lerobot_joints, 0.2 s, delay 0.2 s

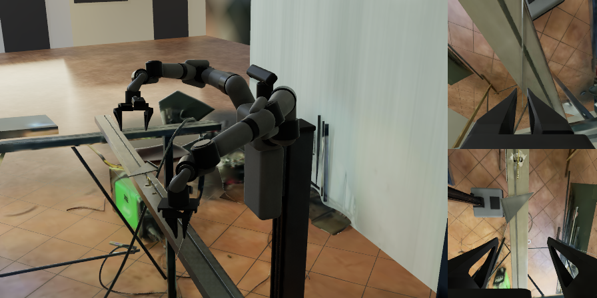R joints -62 77 -31 -126 19 37 -86, 465 -200 1224, 10 29 -95, 99 0 11, 89. L joints -91 51 -92 -38 9 -50 -74, 487 450 1123, -1 3 -100, -89 45 2, 18. Torso joints 675. Base. Camera 833 1648 1817, -34 -87 -34, -93 37 0
{"right_j1.pos": -62.0, "right_j2.pos": 77.5, "right_j3.pos": -30.7, "right_j4.pos": -125.6, "right_j5.pos": 18.7, "right_j6.pos": 36.5, "right_j7.pos": -85.9, "right_grip.pos": 99, "left_j1.pos": -90.8, "left_j2.pos": 50.5, "left_j3.pos": -92.0, "left_j4.pos": -37.8, "left_j5.pos": 9.4, "left_j6.pos": -50.4, "left_j7.pos": -74.5, "left_grip.pos": 20, "t1.pos": 675.1, "forward.pos": 0.0, "left.pos": 0.0, "turn_left.pos": 0.0}

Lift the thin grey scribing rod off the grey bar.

{"right_j1.pos": -62.0, "right_j2.pos": 77.5, "right_j3.pos": -30.7, "right_j4.pos": -125.6, "right_j5.pos": 18.7, "right_j6.pos": 36.5, "right_j7.pos": -85.9, "right_grip.pos": 99, "left_j1.pos": -90.3, "left_j2.pos": 50.5, "left_j3.pos": -92.8, "left_j4.pos": -38.7, "left_j5.pos": 8.4, "left_j6.pos": -49.7, "left_j7.pos": -72.3, "left_grip.pos": 22, "t1.pos": 675.1, "forward.pos": -0.1, "left.pos": 0.0, "turn_left.pos": 0.0}
